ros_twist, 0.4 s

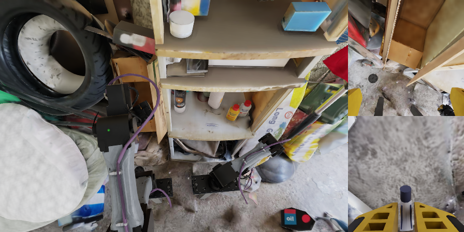R 94 -328 132, 1 9 -100, -85 52 3, 11. L 202 160 816, 61 3 -79, 32 -93 21, 84. Camera -127 35 1349, 51 -3 -86, -8 -100 -2

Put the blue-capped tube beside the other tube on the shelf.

right_twist: {linear: {x: 0.003, y: 0.016, z: 0.225}, angular: {x: 0.11, y: 0.04, z: 0.12}}
right_gripper: {position: 0.004}
left_twist: {linear: {x: 0.000, y: 0.000, z: 0.000}, angular: {x: 0.00, y: 0.00, z: 0.00}}
left_gripper: {position: 0.085}
